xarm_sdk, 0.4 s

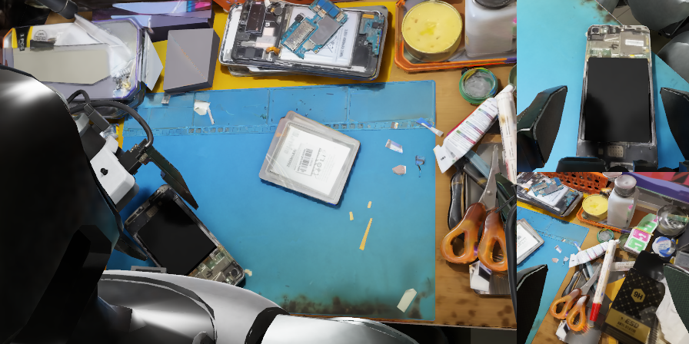R 177 -267 190, 74 36 -57, 42 -91 -3, 82. L 135 103 44, -48 -57 -67, -77 64 0, 70. Camera 5 -201 729, 26 28 -92, 13 -96 -26
right.set_servo_cartesian([176.9, -267.3, 189.9, -177.0, -55.3, 22.2])
right.set_gripper_position(850)
left.set_servo_cartesian([134.9, 103.1, 43.9, 179.8, -48.3, -129.7])
left.set_gripper_position(732)

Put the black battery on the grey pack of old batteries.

left.set_servo_cartesian([131.2, 101.7, 45.5, 179.4, -48.4, -130.1])
left.set_gripper_position(724)
